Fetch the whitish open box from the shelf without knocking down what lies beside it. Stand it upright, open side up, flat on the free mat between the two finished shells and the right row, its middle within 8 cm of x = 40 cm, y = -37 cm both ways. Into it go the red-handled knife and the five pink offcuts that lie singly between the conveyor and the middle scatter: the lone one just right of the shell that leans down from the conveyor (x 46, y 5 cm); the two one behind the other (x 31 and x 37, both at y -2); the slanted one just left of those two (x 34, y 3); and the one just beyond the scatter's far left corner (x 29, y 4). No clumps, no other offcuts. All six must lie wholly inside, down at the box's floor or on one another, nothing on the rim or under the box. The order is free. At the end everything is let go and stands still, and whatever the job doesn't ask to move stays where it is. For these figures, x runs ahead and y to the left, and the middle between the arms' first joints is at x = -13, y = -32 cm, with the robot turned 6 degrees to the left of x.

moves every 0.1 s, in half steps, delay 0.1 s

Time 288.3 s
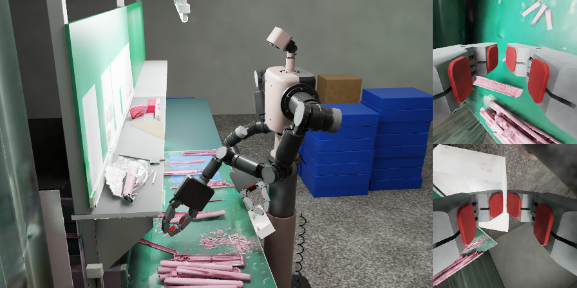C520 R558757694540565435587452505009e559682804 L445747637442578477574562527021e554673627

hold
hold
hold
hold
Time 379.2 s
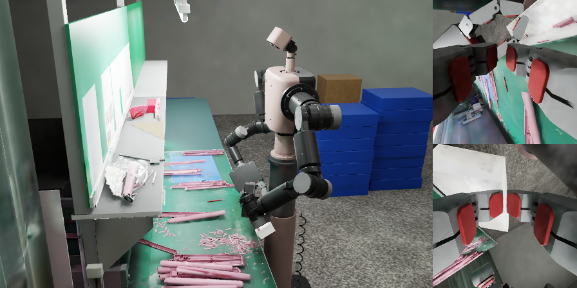C520 R557757694540565435587452505009e559682804 L538734682512549587484587453021e574657568

hold
hold
hold
hold
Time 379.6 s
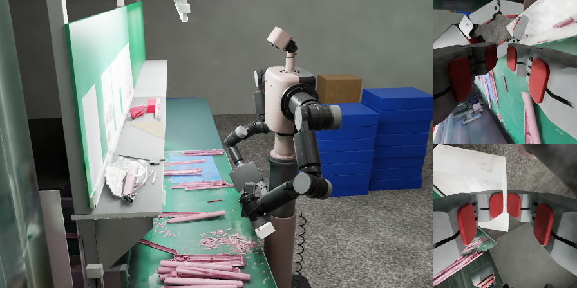C520 R557757694540565435587452505009e559682804 L538734682512549587484587453022e574657568

hold
hold
hold
hold
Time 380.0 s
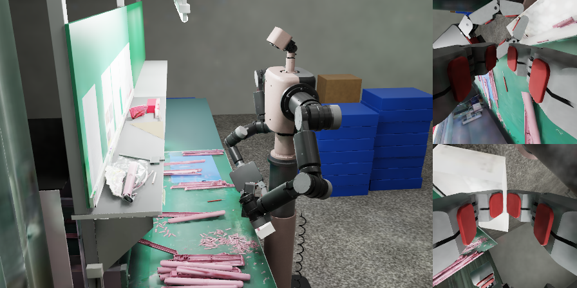C520 R557757694540565435587452505009e559682804 L538734682512549587484587453023e574657568

hold
hold
hold
hold
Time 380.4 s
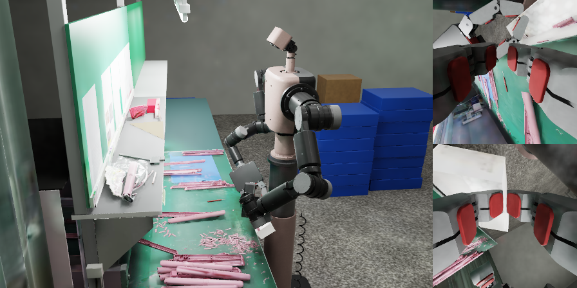C520 R557757694540565435587452505009e559682804 L538734682512549587484587453024e574657568

hold
hold
hold
hold
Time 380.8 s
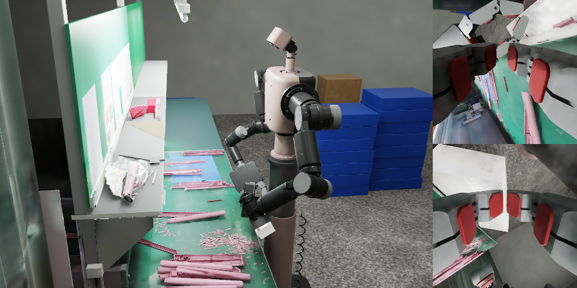C520 R557757694540565435587452505009e559682804 L538734682512549587484587453024e574657568

hold
hold
hold
hold
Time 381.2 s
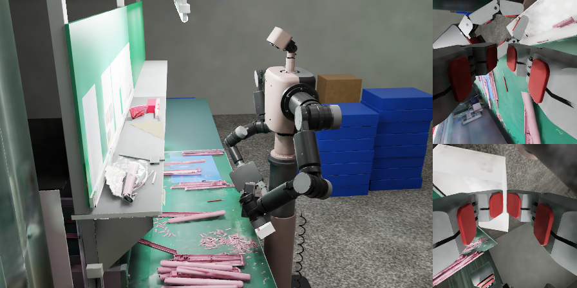C520 R557757694540565435587452505009e559682804 L538734682512549587484587453023e574657568

hold
hold
hold
hold
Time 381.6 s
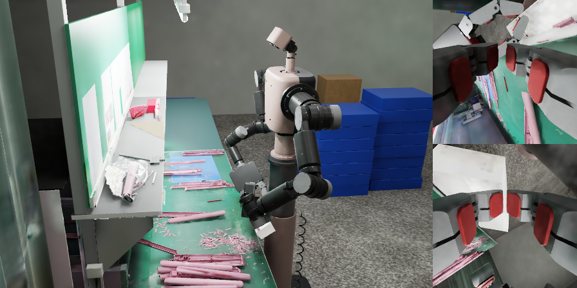C520 R557757694540565435587452505009e559682804 L538734682512549587484587453022e574657568

hold
hold
hold
hold
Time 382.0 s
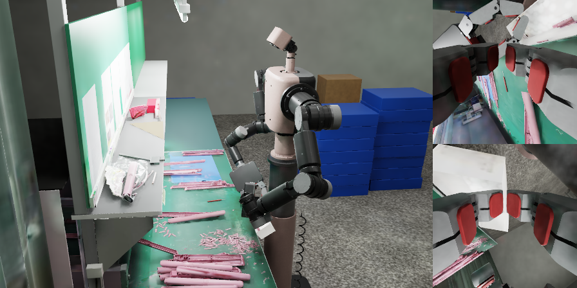C520 R557757694540565435587452505009e559682804 L538734682512549587484587453022e574657568

hold
hold
hold
hold
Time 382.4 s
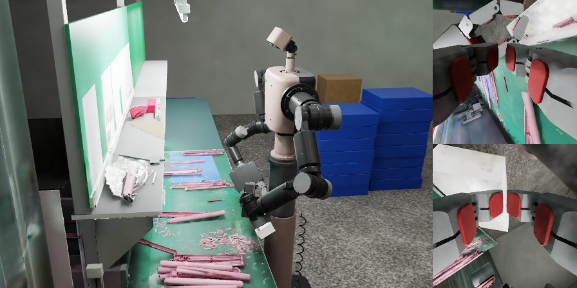C520 R557757694540565435587452505009e559682804 L538734682512549587484587453021e574657568

hold
hold
hold
hold
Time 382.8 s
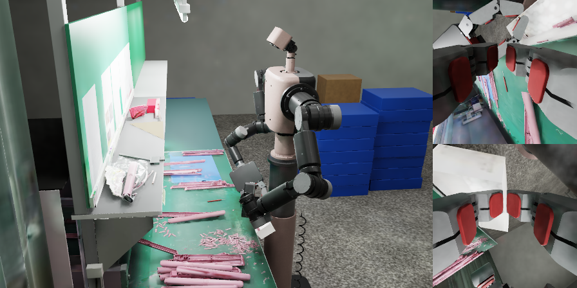C520 R557757694540565435587452505009e559682804 L538734682512549587484587453021e574657568

hold
hold
hold
hold
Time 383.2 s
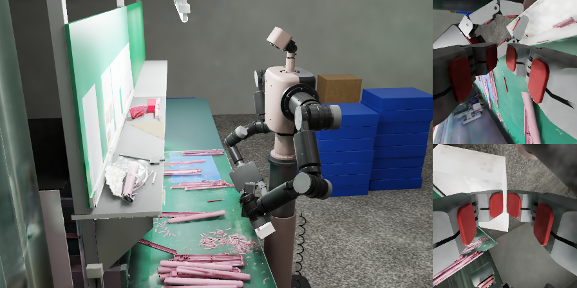C520 R557757694540565435587452505009e559682804 L538734682512549587484587453022e574657568

hold
hold
hold
hold
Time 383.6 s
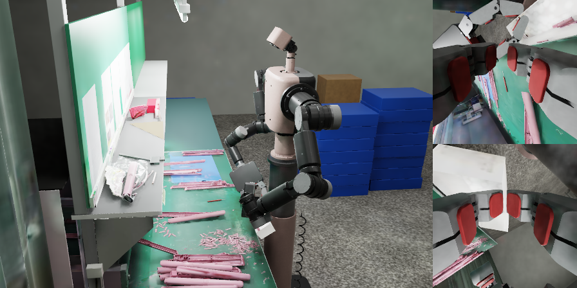C520 R557757694540565435587452505009e559682804 L538734682512549587484587453023e574657568

hold
hold
hold
hold
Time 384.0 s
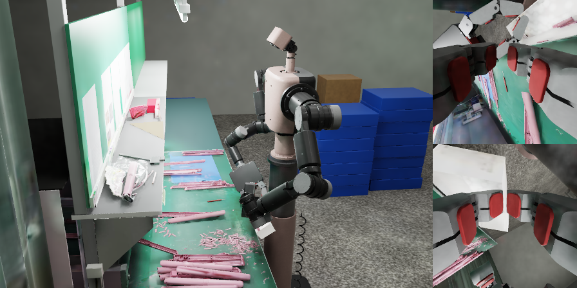C520 R557757694540565435587452505009e559682804 L538734682512549587484587453024e574657568

hold
hold
hold
hold
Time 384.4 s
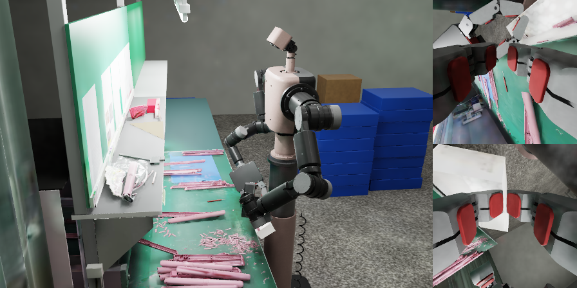C520 R557757694540565435587452505009e559682804 L538734682512549587484587453024e574657568

hold
hold
hold
hold
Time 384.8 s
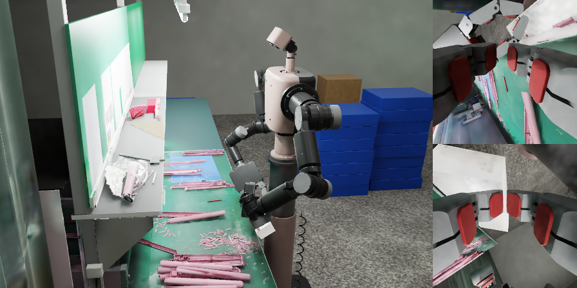C520 R557757694540565435587452505009e559682804 L538734682512549587484587453024e574657568

hold
hold
hold
hold
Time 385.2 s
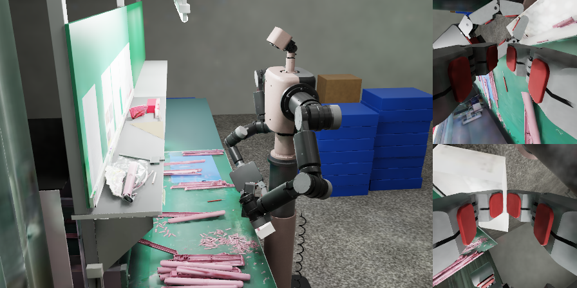C520 R557757694540565435587452505009e559682804 L538734682512549587484587453022e574657568

hold
hold
hold
hold
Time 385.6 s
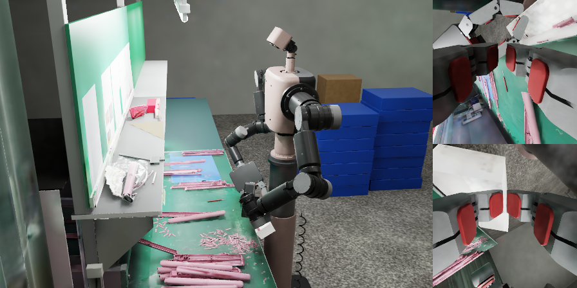C520 R557757694540565435587452505009e559682804 L538734682512549587484587453022e574657568

hold
hold
hold
hold
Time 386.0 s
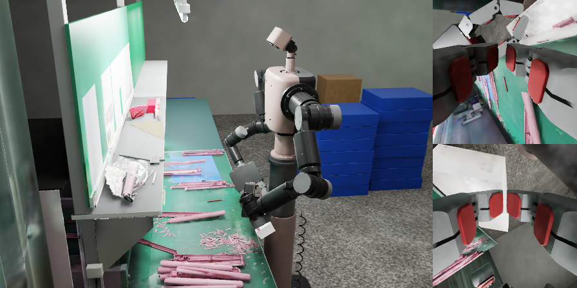C520 R557757694540565435587452505009e559682804 L538734682512549587484587453021e574657568

hold
hold
hold
hold
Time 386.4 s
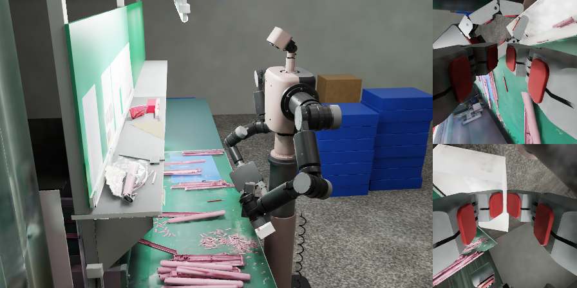C520 R557757694540565435587452505009e559682804 L538734682512549587484587453021e574657568

hold
hold
hold
hold
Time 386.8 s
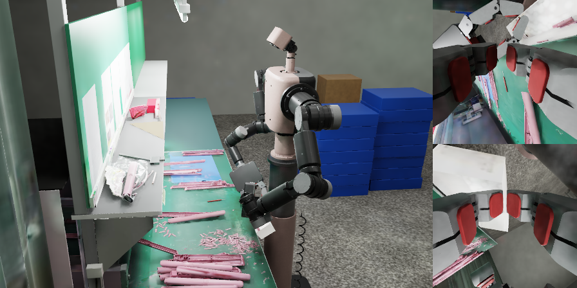C520 R557757694540565435587452505009e559682804 L538734682512549587484587453021e574657568

hold
hold
hold
R500502500500500502500
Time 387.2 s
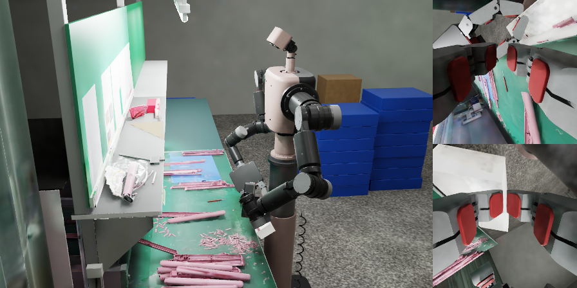C520 R557757694540565435587452505009e559682804 L538734682512549587484587453022e574657568

R500504500499500506500
R500504500499500508500
R502504500499500508500
R502504500
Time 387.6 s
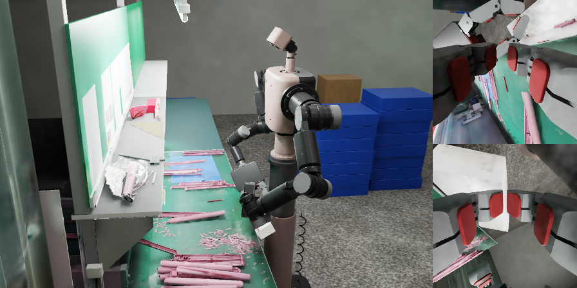C520 R558758694537566435589455505009e561683805 L538734682512549587484587453024e574657568

R502502500500500504500
R500504500499500508500
R502504500499500506500
R502504500499500506500
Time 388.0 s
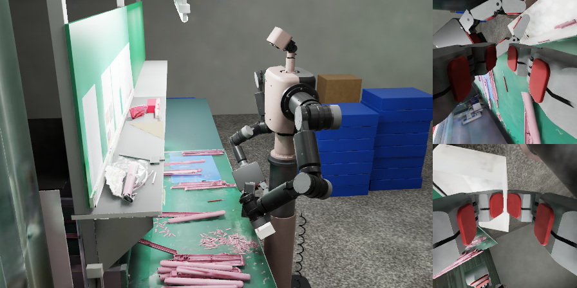C520 R558758694534567434591460505009e564683806 L538734682512549587484587453024e574657568

R502504500499500506500
R502504500499500506500e525500492
Re519500492
hold
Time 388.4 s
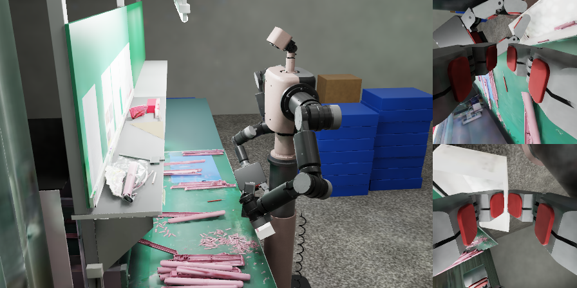C520 R558760694530569434593464505009e568684806 L538734682512549587484587453023e574657568

hold
hold
hold
hold
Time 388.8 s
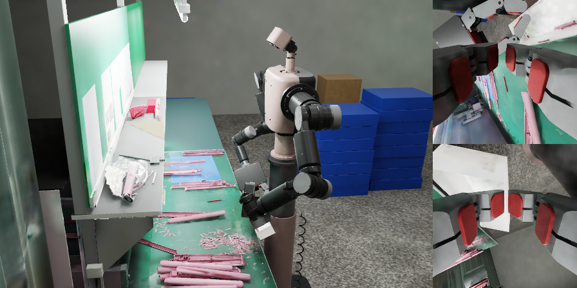C520 R558760694530569434593464505009e568684806 L538734682512549587484587453021e574657568

hold
hold
hold
hold
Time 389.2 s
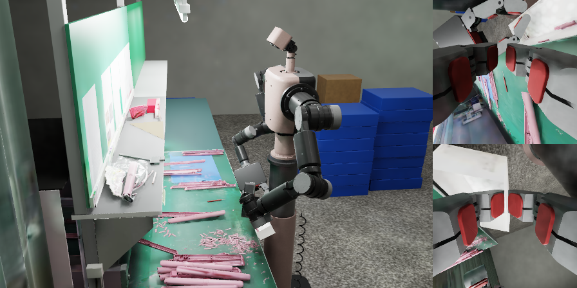C520 R558760694530569434593464505009e568684806 L538734682512549587484587453021e574657568

hold
hold
hold
hold
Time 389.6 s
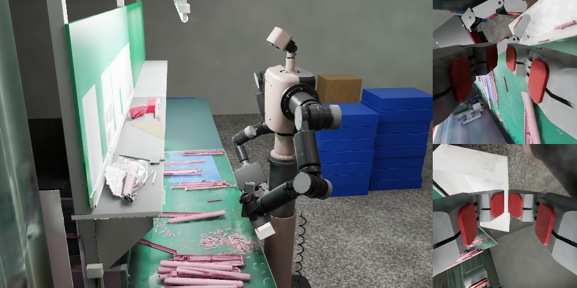C520 R558760694530569434593464505009e568684806 L538734682512549587484587453021e574657568

hold
hold
hold
hold
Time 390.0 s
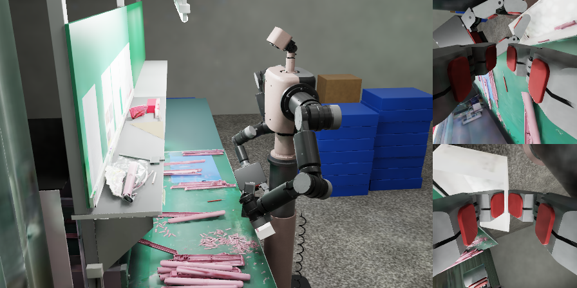C520 R558760694530569434593464505009e568684806 L538734682512549587484587453022e574657568

hold
hold
hold
hold
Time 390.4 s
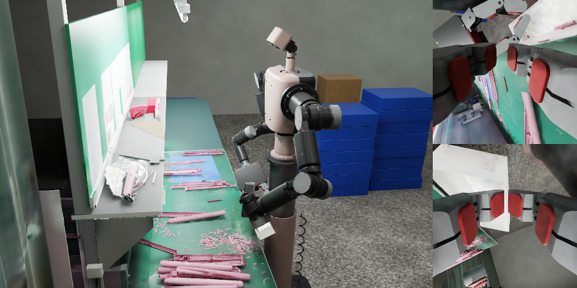C520 R558760694530569434593464505009e568684806 L538734682512549587484587453023e574657568

hold
hold
hold
hold
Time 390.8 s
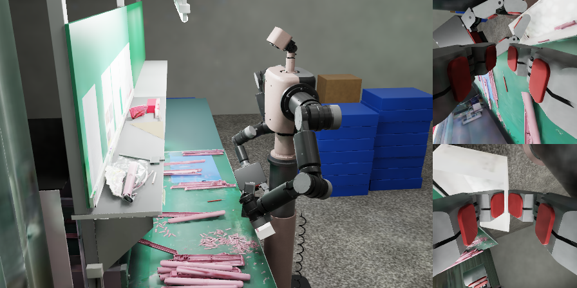C520 R558760694530569434593464505009e568684806 L538734682512549587484587453024e574657568

hold
hold
hold
hold
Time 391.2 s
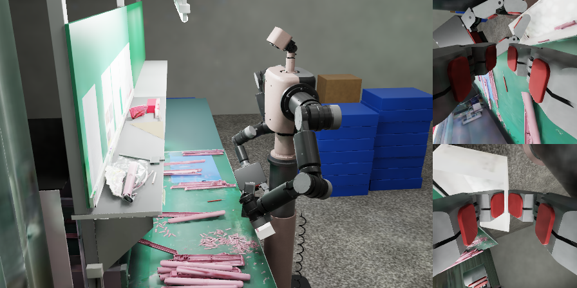C520 R558760694530569434593464505009e568684806 L538734682512549587484587453024e574657568

hold
hold
hold
hold
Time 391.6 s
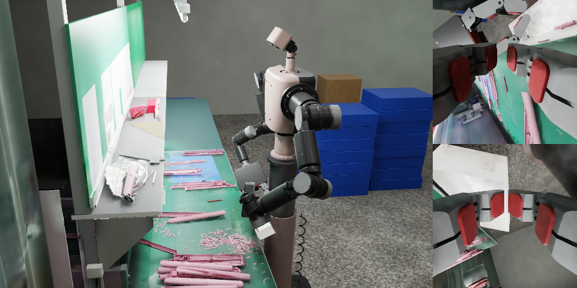C520 R558760694530569434593464505009e568684806 L538734682512549587484587453023e574657568

hold
hold
hold
hold
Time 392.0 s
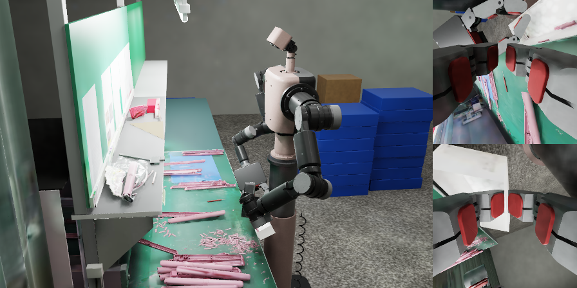C520 R558760694530569434593464505009e568684806 L538734682512549587484587453022e574657568

hold
hold
hold
hold
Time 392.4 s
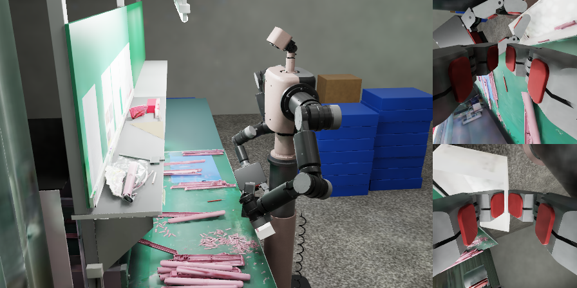C520 R558760694530569434593464505009e568684806 L538734682512549587484587453020e574657568

hold
hold
hold
hold
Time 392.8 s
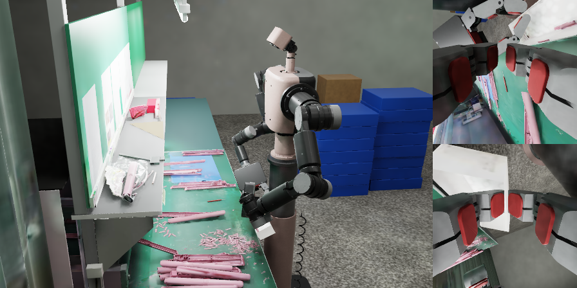C520 R558760694530569434593464505009e568684806 L538734682512549586484587453021e574657568

hold
hold
hold
hold
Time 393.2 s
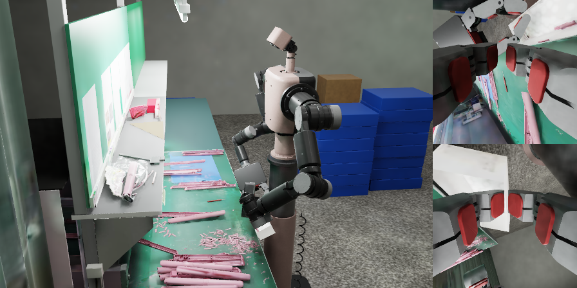C520 R558760694530569434593464505009e568684806 L538734682512549586484587453021e574657568

hold
hold
hold
hold
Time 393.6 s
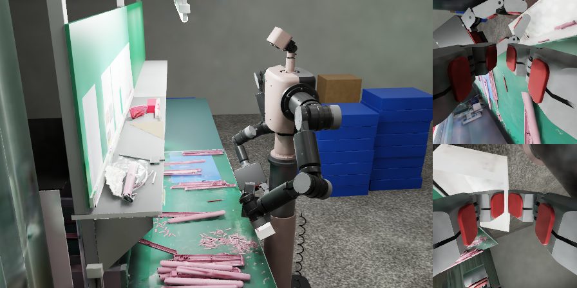C520 R558760694530569434593464505009e568684806 L538734682512549586484587453022e574657568

hold
hold
hold
hold
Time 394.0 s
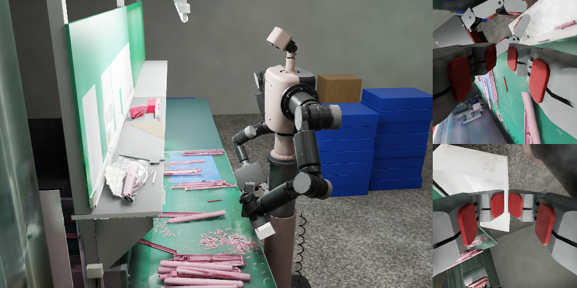C520 R558760694530569434593464505009e568684806 L538734682512549586484587453024e574657568

hold
hold
hold
hold
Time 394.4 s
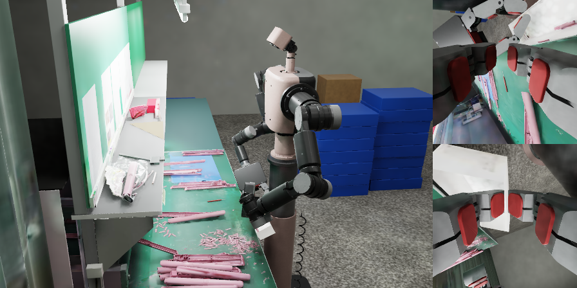C520 R558760694530569434593464505009e568684806 L538734682512549586484587453024e574657568

hold
hold
hold
hold
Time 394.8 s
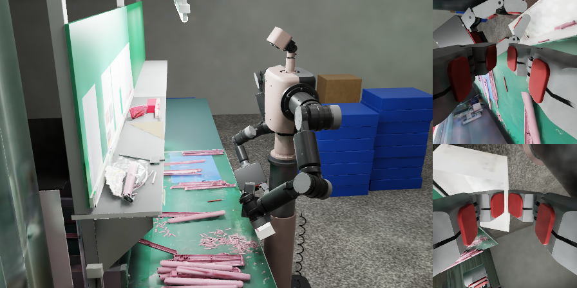C520 R558760694530569434593464505009e568684806 L538734682512549586484587453024e574657568

hold
hold
hold
hold
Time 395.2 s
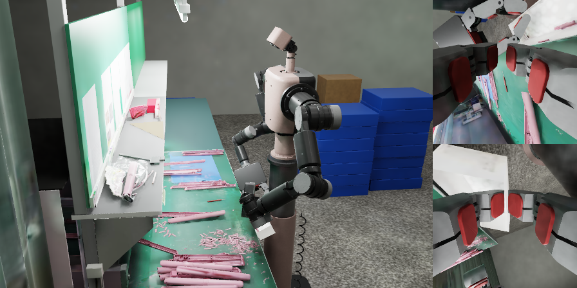C520 R558760694530569434593464505009e568684806 L538734682512549586484587453021e574657568

hold
hold
hold
hold
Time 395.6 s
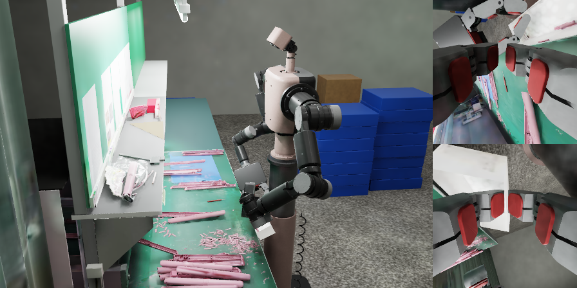C520 R558760694530569434593464505009e568684806 L538734682512549586484587453022e574657568

hold
hold
hold
hold
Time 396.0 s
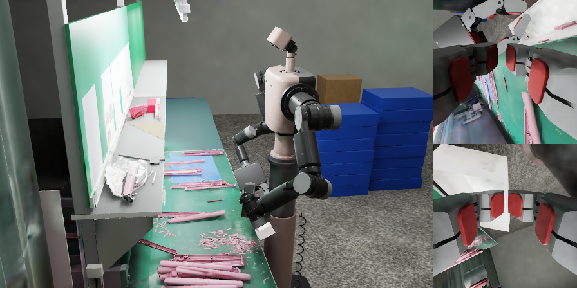C520 R558760694530569434593464505009e568684806 L538734682512549586484587453021e574657568

hold
hold
hold
hold
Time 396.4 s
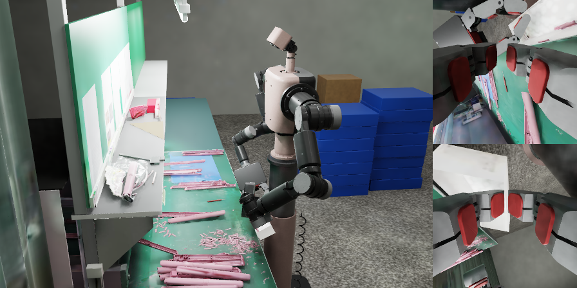C520 R558760694530569434593464505009e568684806 L538734682512549586484587453021e574657568

hold
hold
hold
hold
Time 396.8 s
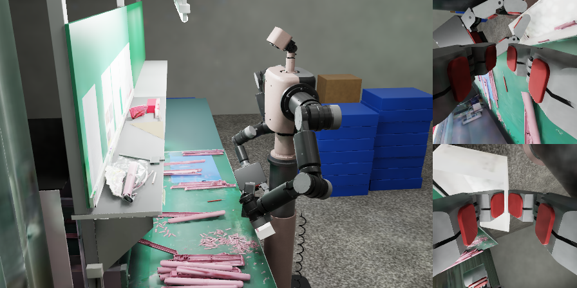C520 R558760694530569434593464505009e568684806 L538734682512549586484587453024e574657568

hold
hold
hold
hold
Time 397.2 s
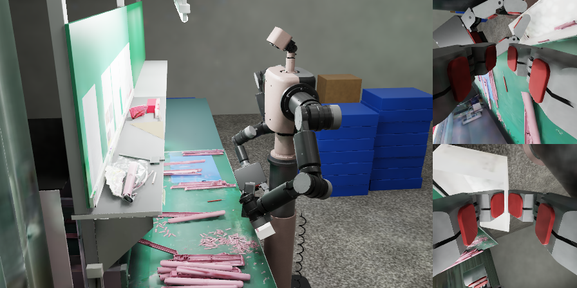C520 R558760694530569434593464505009e568684806 L538734682512549586484587453024e574657568

hold
hold
hold
hold
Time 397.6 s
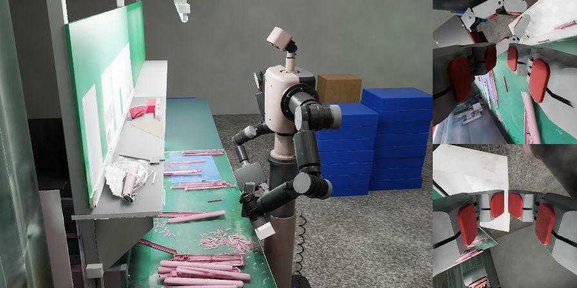C520 R558760694530569434593464505009e568684806 L538734682512549586484587453024e574657568

hold
hold
hold
hold
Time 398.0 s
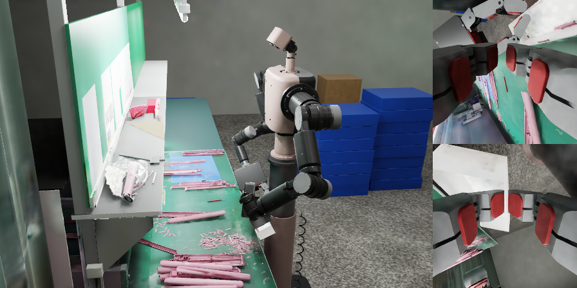C520 R558760694530569434593464505009e568684806 L538734682512549586484587453021e574657568

hold
hold
hold
hold
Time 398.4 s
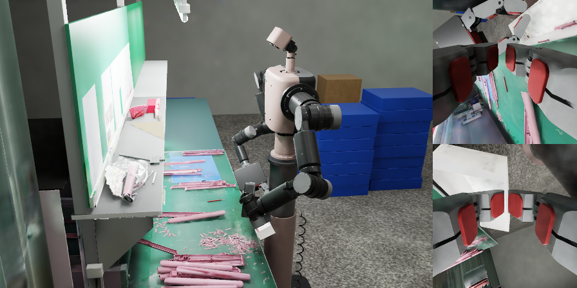C520 R558760694530569434593464505009e568684806 L538734682512549586484587453021e574657568

hold
hold
hold
hold
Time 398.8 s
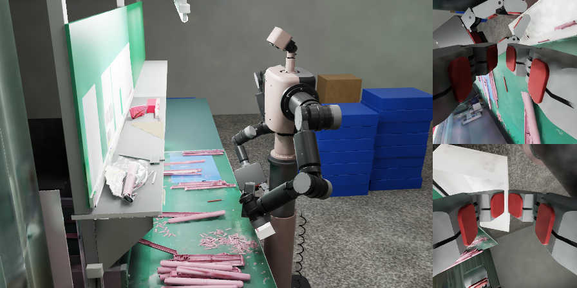C520 R558760694530569434593464505009e568684806 L538734682512549586484587453021e574657568

hold
hold
hold
hold
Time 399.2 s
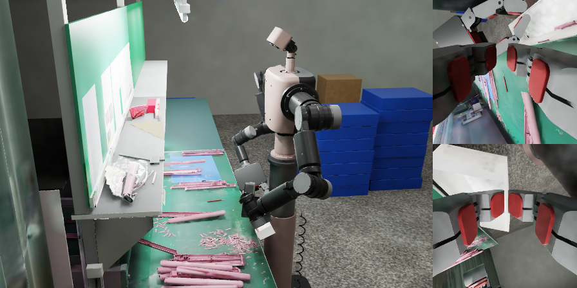C520 R558760694530569434593464505009e568684806 L538734682512549586484587453023e574657568

hold
hold
hold
hold
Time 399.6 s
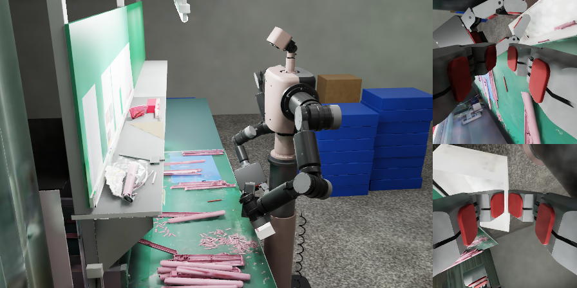C520 R558760694530569434593464505009e568684806 L538734682512549586484587453023e574657568

hold
hold
hold
hold
